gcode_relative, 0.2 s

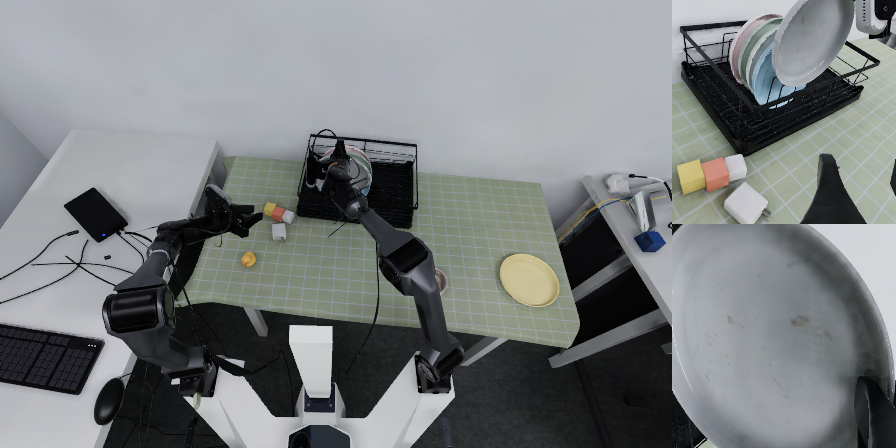R 553 -65 289, 87 -10 -49, 49 -3 87, 6. L 367 172 266, 55 -74 -38, -73 -65 20, 34. Camera -191 -24 1073, 54 -3 -84, -1 -100 2

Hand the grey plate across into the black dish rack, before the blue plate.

T1 G91 G1 X-1.0 Y-0.4 Z-8.6 A0.0 B0.0 C0.0 S0.0
T2 G91 G1 X0.0 Y0.0 Z0.0 A0.0 B0.0 C0.0 S35.4
